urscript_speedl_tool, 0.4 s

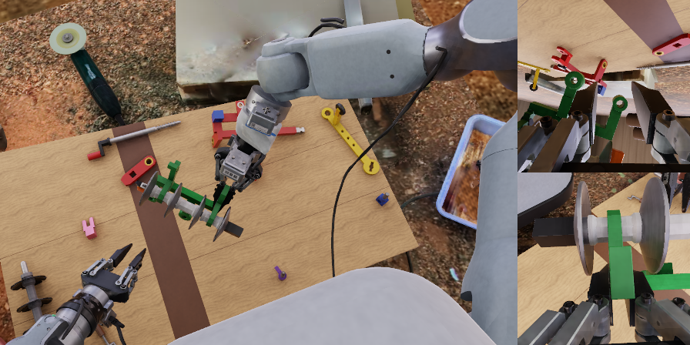R -79 893 231, -42 65 -63, -90 -20 40, 10. L -238 932 154, 33 61 72, -94 12 32, 29. Camera 1213, 0 95 32, 100 0 0

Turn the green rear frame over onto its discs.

speedl(in_tool([-0.071, -0.083, -0.029, 0.22, -0.25, -0.88]), a=5) # right
rq_move(255) # right
speedl(in_tool([0.196, 0.095, -0.082, -0.76, 0.62, -0.89]), a=5) # left
rq_move(141) # left
